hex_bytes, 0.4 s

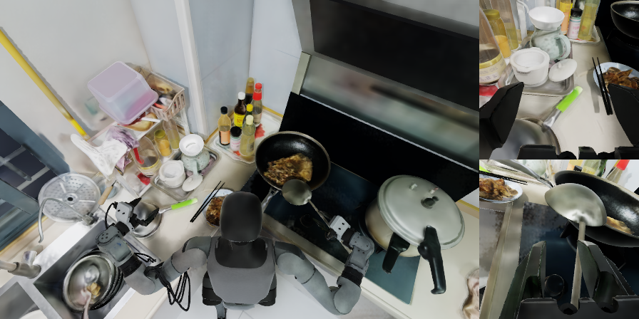R 316 832 317, -66 30 69, 64 -28 72, 29. L -314 813 346, 49 26 83, 87 -6 -49, 82. Camera 999, 2 83 56, 100 -3 0

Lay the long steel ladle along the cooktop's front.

7E892186D882845B2789D800800800800800800000
